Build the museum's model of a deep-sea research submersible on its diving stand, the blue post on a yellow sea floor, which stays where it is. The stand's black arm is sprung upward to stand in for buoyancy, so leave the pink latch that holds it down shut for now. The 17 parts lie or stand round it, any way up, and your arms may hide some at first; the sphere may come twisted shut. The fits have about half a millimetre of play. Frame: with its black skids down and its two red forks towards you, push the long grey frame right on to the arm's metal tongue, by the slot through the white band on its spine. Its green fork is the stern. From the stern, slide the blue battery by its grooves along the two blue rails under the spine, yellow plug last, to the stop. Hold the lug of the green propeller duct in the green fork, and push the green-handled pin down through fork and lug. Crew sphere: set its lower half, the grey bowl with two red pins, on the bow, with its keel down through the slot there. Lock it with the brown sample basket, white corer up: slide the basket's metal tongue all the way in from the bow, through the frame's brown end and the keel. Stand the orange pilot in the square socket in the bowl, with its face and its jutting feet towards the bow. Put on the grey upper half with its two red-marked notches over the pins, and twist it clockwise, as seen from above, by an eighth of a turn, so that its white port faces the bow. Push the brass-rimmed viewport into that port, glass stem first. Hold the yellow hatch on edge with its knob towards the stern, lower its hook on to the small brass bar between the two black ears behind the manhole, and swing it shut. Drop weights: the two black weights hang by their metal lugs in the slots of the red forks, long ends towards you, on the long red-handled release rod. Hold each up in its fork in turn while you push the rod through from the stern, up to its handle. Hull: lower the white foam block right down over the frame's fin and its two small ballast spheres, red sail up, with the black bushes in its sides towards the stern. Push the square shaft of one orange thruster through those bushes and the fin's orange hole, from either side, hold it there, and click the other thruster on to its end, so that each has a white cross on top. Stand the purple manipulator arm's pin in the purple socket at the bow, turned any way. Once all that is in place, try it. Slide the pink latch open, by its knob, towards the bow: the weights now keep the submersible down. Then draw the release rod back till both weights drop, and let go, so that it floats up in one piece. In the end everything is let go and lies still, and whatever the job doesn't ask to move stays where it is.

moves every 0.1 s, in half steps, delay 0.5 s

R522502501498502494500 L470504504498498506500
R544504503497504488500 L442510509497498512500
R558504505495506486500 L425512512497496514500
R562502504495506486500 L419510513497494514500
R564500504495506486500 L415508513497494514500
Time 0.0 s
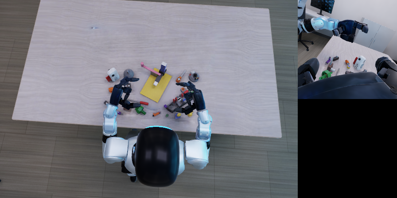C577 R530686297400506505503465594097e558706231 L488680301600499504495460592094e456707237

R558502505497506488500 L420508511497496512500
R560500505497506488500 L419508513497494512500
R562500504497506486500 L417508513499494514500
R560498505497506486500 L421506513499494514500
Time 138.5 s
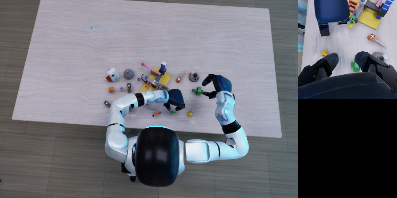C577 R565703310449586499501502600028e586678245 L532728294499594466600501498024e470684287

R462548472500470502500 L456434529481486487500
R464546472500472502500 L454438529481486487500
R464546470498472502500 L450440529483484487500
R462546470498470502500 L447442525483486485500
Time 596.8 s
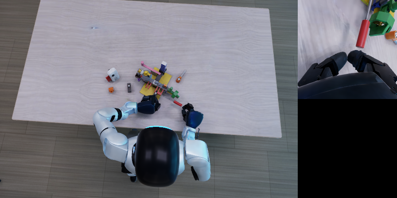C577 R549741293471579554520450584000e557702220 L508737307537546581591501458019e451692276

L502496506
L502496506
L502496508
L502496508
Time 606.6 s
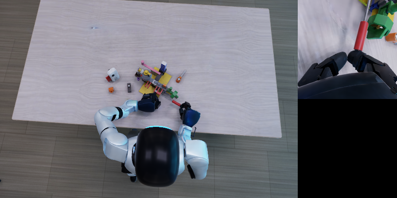C577 R546741295474580554523451584000e554704222 L508737310536546581591501459019e452692276

L504494494
L504494496
L504496498
L506496498
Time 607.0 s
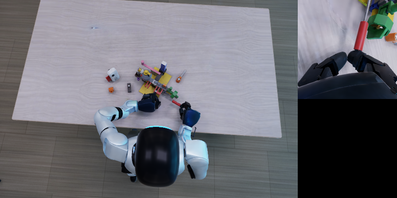C577 R546741295473580554523451584000e554704222 L508737309535546581592501460019e452692276

L504496498
L506496498
L504494498
L504496498
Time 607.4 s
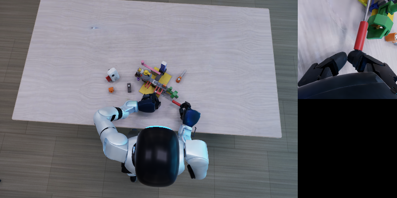C577 R546741295473580554523451584000e554704221 L508737309535547581592501460019e452692276

L506496498
L504496498
L506494498
L504496498
L504496498
L506494498
L504496498
L506496498
L504496498
L504496498
L504494498
L504494498
L504496498
L506496498
L506496498
L504496498
L504494498
R500498500 L504494498
R498496498 L504496498
R496494498 L504496498
R496494498 L504496498
R494494500 L504496498
R492496500 L504496498
R492496500 L504496498
R492498500 L504496498
R490498503 L504496498
R490498503 L504496498
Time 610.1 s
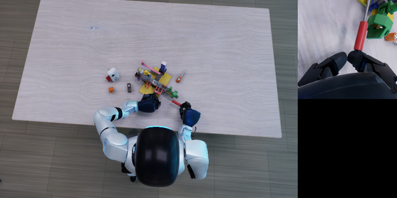C577 R546740295474580553523452584000e553704221 L508736309535546581592501460019e452692276

R488496503 L504496498
R488496503 L504496498
R488496503 L504498498
R486494505 L504498500500500498490
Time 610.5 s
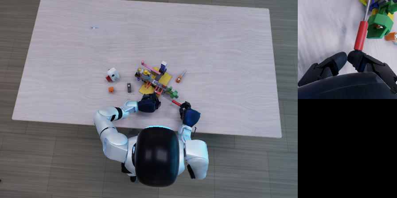C577 R546740295475581553523452584000e553704221 L508736309535546581592501460019e452692276

R486494505 L504502502
R484494505504498504500 L502502504
R482492505504496506500 L498504508498498498490
R480492505504496506500 L498504506
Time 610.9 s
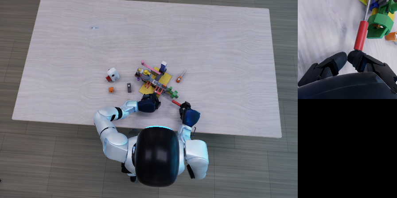C577 R546741295475581553523452584000e553704222 L508736309535546581592502460019e452692276

R478492507504496504500 L498502504
R478490509504496504500 L496502500
R500500500500500500500 L500500500500500500490
R500500500 L500500500
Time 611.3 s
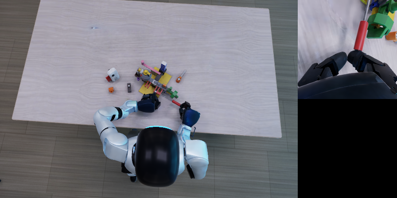C577 R546741295476581553524452584000e553704222 L508737309536546581591502459019e452692276

R500498500
hold
hold
hold
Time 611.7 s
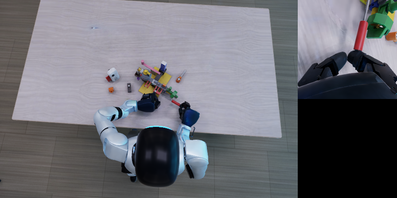C577 R545741295476581553525452584000e552704222 L507737310535546581591501460019e452692276

R498498498
R500500498
R502500498
R502500498 L500502500
L500504502
L498504502
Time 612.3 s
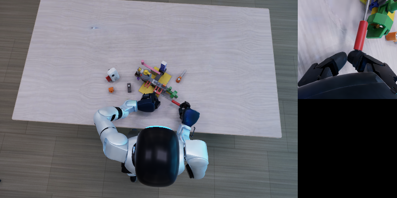C577 R545741295475581553525452584000e552704222 L507737310536546581591501459019e452692276

L500504502
R500500500 L500500500500500500490
hold
hold
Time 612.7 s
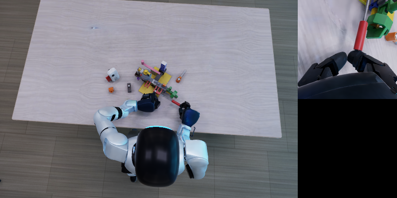C577 R545741295475581553525452584000e552704222 L507737310536546581591501459019e452692276

hold
R498498500
R496496500
R496494500
R494494500
R494496502
R496498502 L498500498
R498500502
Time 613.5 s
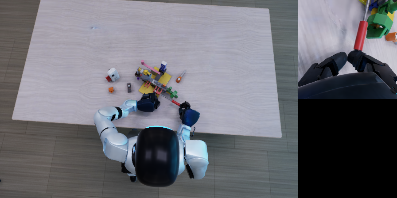C577 R545741295475581553525452584000e552704222 L507737310537545581591501458019e452692276

R498500502
R496500502 L502500498
R496500502
R494500504
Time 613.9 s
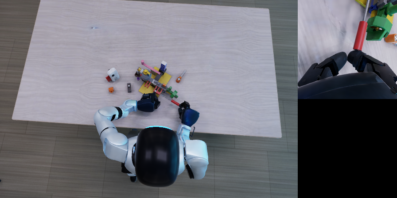C577 R544740295474581553524452585000e552704222 L507736310537545581591501458019e452692276

R492500504
R488498505 L502502498
R486498507
R482498507
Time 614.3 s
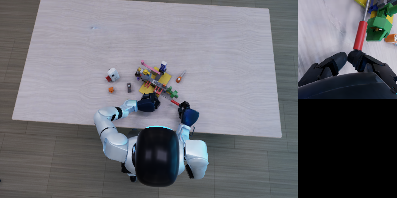C577 R544740295475581553525452584000e552704222 L508736310537545581591501458019e452692276

R478496509 L500502500
R500500500500500500500 L500500500
R500500500
R500498500
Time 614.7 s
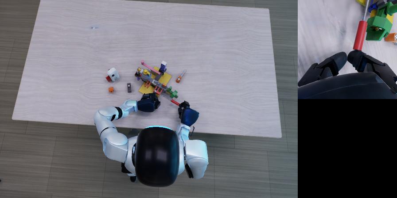C577 R544740296477582553525453584000e551705222 L508737310537546581591501459019e452692276

hold
hold
R500500498 L500500500
R502498498
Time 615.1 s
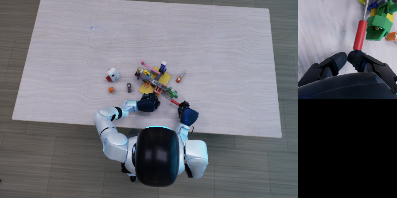C577 R544740296477582553526453584000e550705222 L507737310536546581591501459019e452692276

L498502502
R504498498 L496502502
R506498496 L496502502
R506498496 L496504502
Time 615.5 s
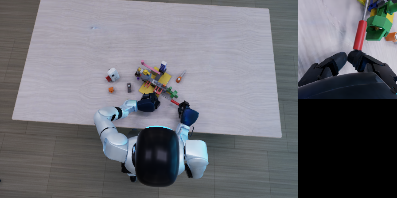C577 R544740296477582553526453584000e551705222 L507737310536546581591501459019e452692276

R506500498 L496502502
R504500498 L496502502
R504502498 L496502502
R506502498 L496502502
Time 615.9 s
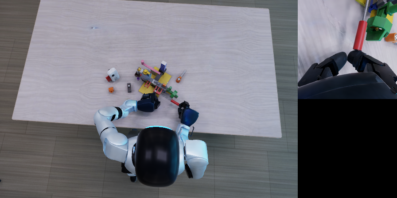C577 R544740295476581553525453584000e551705222 L507736310537545581591501458019e452692276

R504502498 L498502502
R506502498
R506502498
R506502498 L498502502
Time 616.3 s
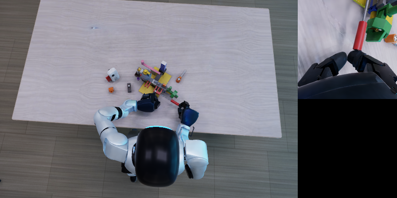C577 R544740295476581553525453584000e551704222 L507736309538545581590501457019e452692276

R506502498 L496502502
R506502498 L496502502
R506502498 L498502502
R504502498
L498502502
L496502502
L496502502
L498502502
L498502502
L498502502
L498502502
L496502502
L496502502
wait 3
L498502502
L498502502
R498500502 L496504502
L496504502
R496500500 L496504502
R494500500 L496502502
R494498502 L496502502
R494498502
R494496502
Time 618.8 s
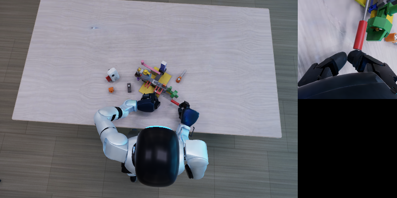C577 R545740295476581553526453584000e551704222 L508737309538545581590501457019e452692276

R492496502
R492494504 L496500500
R492494504
R492494504 L498500500
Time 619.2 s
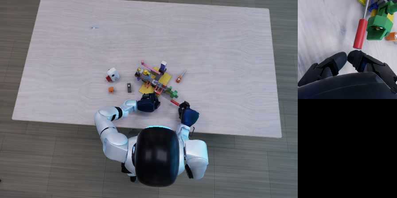C577 R545740295477582553526453584000e551704222 L508737310538545581590501457019e452692276

R492494504
R492494504
R490494507
R490494507
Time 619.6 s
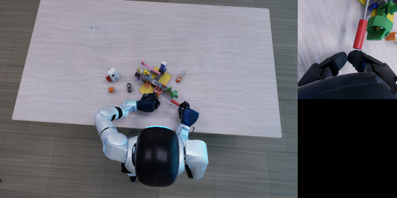C577 R545740295477582552526453584000e551704222 L508737309538545581590500457019e452692276

R488494507
R486496509
R486496509 L500500500
R482496509
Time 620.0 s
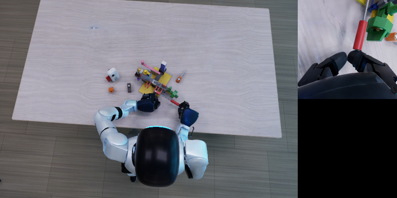C577 R544740295478582552526453584000e550705222 L508737309538545581590500457019e452692276

R480496509
R477496511
R500500500500500500500 L500500500
R500500500
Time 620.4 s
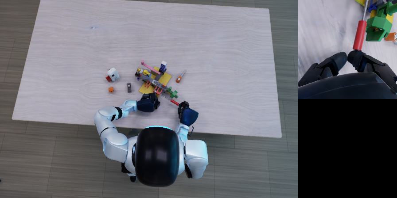C577 R544740296478582553526453584000e550705222 L507737309538546581591501458019e452692276

hold
R496498504
R494498502
R494498502
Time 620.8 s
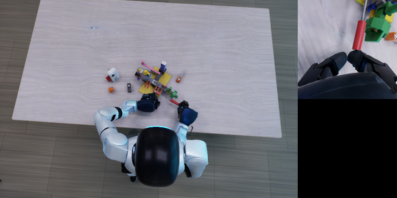C577 R544740296480583552527453584000e549705223 L507737309537546581591501458019e452692276

R496498502
R496498500
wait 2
R496498502
R496498502
hold
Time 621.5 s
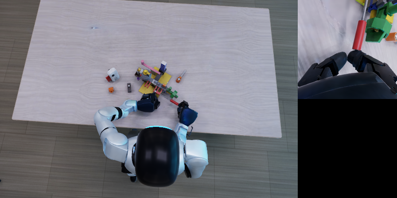C577 R543740296479583552527453584000e549705222 L507737309537545581591501458019e452692276

hold
hold
hold
hold
L498500500
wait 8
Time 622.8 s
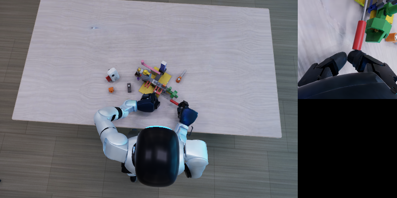C577 R543740296478582553527453584000e549705222 L507737309538545581591501458019e452692276

hold
hold
L498502500
L498502502
hold
L498504502
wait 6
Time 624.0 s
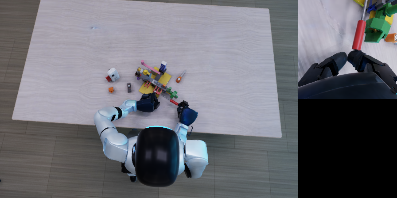C577 R543740296478582553527453584000e549705222 L507737309538545581590501457019e452692276

hold
hold
hold
R498500498500502498500
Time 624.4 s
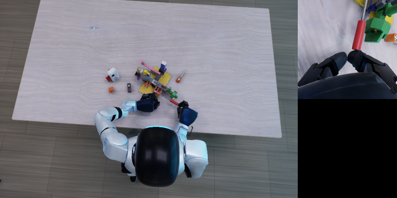C577 R543740296478582553527453584000e549705222 L507737310538545581590500457019e452692276

hold
R498500498
hold
R498500498
R498502498
hold
R496502498
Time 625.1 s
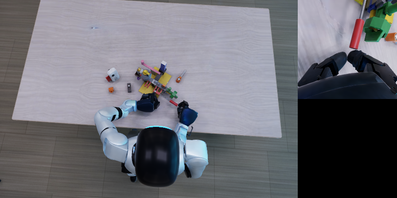C577 R543740296479582552527453584000e549705222 L507737310538545581590501457019e452693276

R496500500
R494500500
R494500500
R492498500
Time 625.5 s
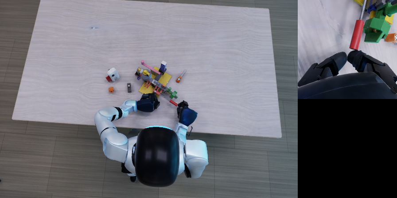C577 R543740296479582553527453584000e549705222 L507737310538545581590501457019e452693276

R492498500
R490498503
R490498503 L500500498
R488498503 L498498498
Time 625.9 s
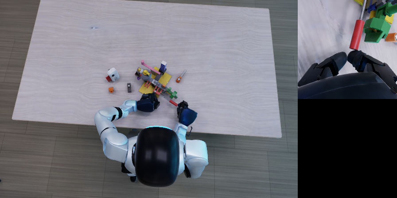C577 R543740296480583553528453584000e548705222 L507737310538545581590501457019e452693276

R488498503
R486500505
R486500507
R484502507
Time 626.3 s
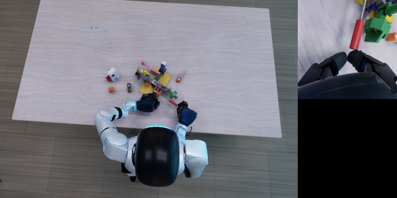C577 R543740296481583553528453584000e548705223 L507737310538545581591501457019e452692276

R482500507 L502500498
R500500500500500500500 L500500500
R500500500
hold
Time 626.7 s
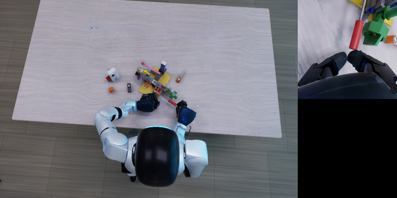C577 R541740297480582553528453584000e547706223 L507737310537545581591500458019e452692276

hold
hold
hold
R500500498
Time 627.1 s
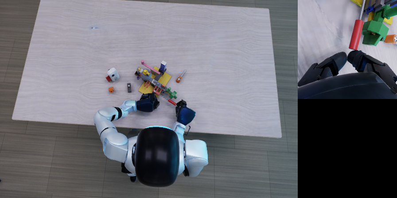C577 R541740297482583553528453583000e547706224 L506737310537545581591501458019e452692276

hold
R502500498
hold
hold
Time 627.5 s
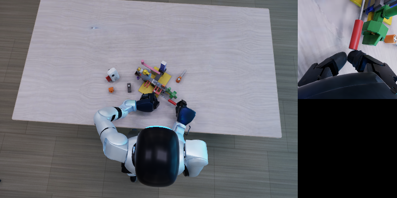C577 R541740297481583553529453583000e547706224 L506737310537545581591501458019e452692276

hold
hold
R502502496
R504502496 L504500498
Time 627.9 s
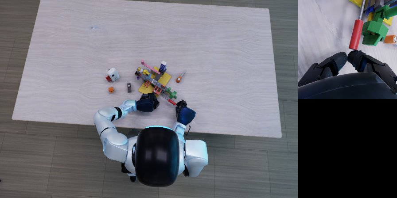C577 R541740297481582553528453584000e547706223 L506737310538545581591501458019e452692276

R506500496 L506500496
R506500496 L506500496
R506500498 L508500494500498500490
R508502500 L508500494
R510500499500500498500 L510500493
R510502499500498498500 L510500493500500500490
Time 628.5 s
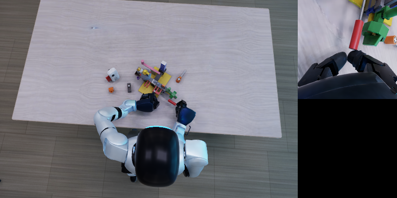C577 R541740297480582553528453584000e547706223 L506737310537545581591501458019e452692276

R510502499 L510500493
R510502499 L510500491500498500490
R510502499498500498500 L510500491
R512502499498498498500 L510500491
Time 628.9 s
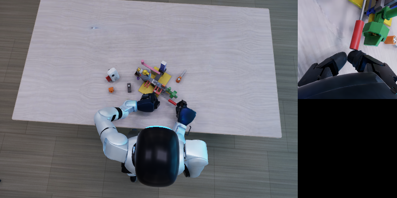C577 R541739297479582553527453584000e548706223 L507737310535545582592501460019e452693276

R512502499 L512500491500500500490
R512500499 L512500491
R512500499500500500500 L510500491500498500490
R512500501 L510500491
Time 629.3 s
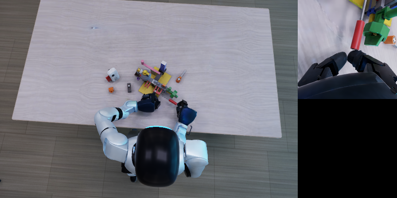C577 R542739297478582553526453584000e549705223 L507737310533545583592501462019e452693276

R512502501500498498500 L510500491
R512502499 L512500491500500498490
R512502499 L510500491
R508502500 L508500492
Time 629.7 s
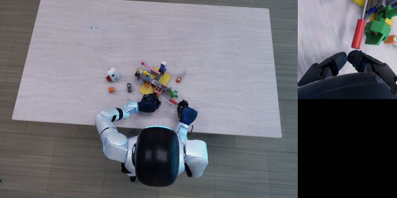C577 R543739297477582552524453585000e550705223 L508737309532545583593502464019e453693276

R508502500 L508500492
R508502500 L506500492
R508502500 L506500492
R508502500 L506500492
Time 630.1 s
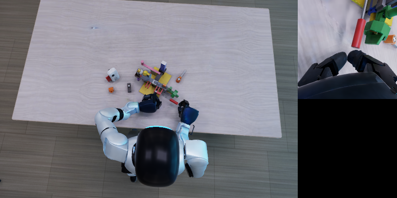C577 R544739297477582552523453585000e551705223 L509737309530545584594501465019e453693275

R508502500 L508500492
R508502498 L508500492
R506502498 L506500494
R504502498 L504500494
L504500494
R504502500 L506500494
L506500494
L506500494
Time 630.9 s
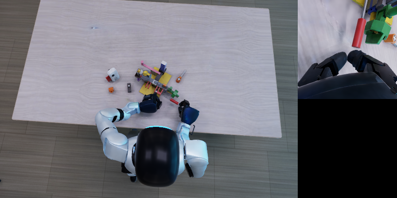C577 R545740297477582552523453585000e552705223 L509737309530545584594501466019e453693275

L504500494
L504500494
L506500494
L506500494
L504500494
L504500494
L506500494
L506500494
L506500494
L504500494
L504500494
L506500494
L506500494
R496500500 L506500494
R494500498 L504500494
R492502498 L504500494
R488502499 L506500494
R488502499 L506500494
R488502501 L504500494
R490502501 L504500494
R490500501 L506500494
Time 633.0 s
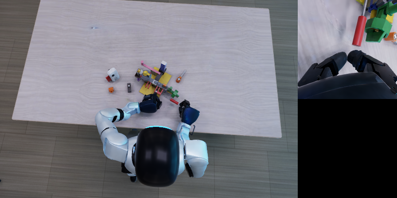C577 R545740297478583552524453585000e551705223 L509737309530545584594501466019e453693275

R492500500 L506500494
R492498500 L504500494
R492498502 L504500494
R490498503 L506500494
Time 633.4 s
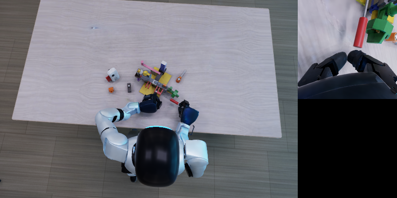C577 R544741297479583552524453585000e551705223 L509737309530545584594501466019e453693275

R490496503 L506500494
R492498502 L506500494
R492496502 L504500494
R490496503 L504500494
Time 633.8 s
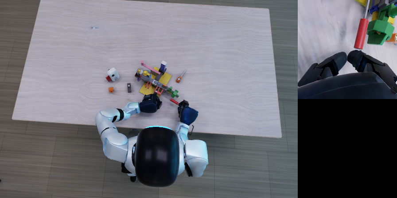C577 R544741297479583552524453585000e550705223 L509737309530545584594501466019e453693275

R488496503 L506500494
R488496503 L506500494
R484496505 L504500494
R482496507 L504500494
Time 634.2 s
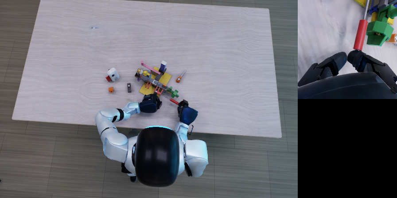C577 R544740297479583552524453585000e550705224 L509737309530545584594501466019e453693275

R480496507 L506500494
R476498507500494504500 L506500494
R500500500500500500500 L506500494
R500500500 L504500494
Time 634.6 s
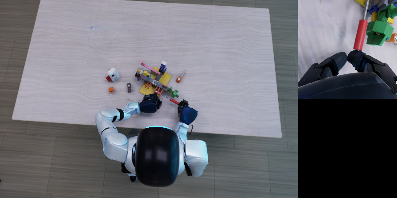C577 R544740297480583552524453585000e550706224 L509737309530545584594501466019e453693275

L504500494
R496500500 L506500494
R496500500 L506500494500504500517
R496500500 L504500494500504500517
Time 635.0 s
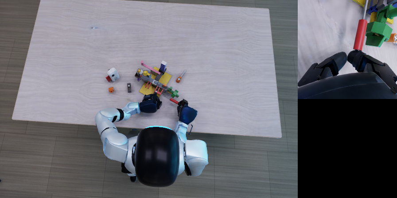C577 R543740298481583552525453585000e549706224 L509737309530545584594501466019e453693275

R496498500 L504500494500504500513
R496498500 L506498494500504500508
R496498500 L504498496500502500506
R496498500 L504500496500502500506
R496498500 L504500496500502500505
R496498500 L504500496
